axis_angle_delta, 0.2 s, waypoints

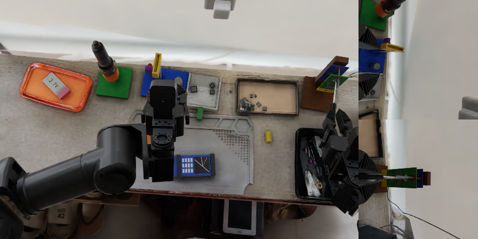R 446 -345 160, 88 -8 -47, -10 -100 -1, 13. L 466 86 256, 78 0 -62, 0 -100 0, 39. Camera 155 48 1155, 26 1 -97, 4 -100 0

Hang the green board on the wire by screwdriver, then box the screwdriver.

right position: -1.6 0.3 -0.1; rotation: -0.48 0.39 0.78 0.5; gripper: 0.0
left position: 0.0 0.0 0.0; rotation: 0.92 -0.03 -0.38 0.1; gripper: 4.0
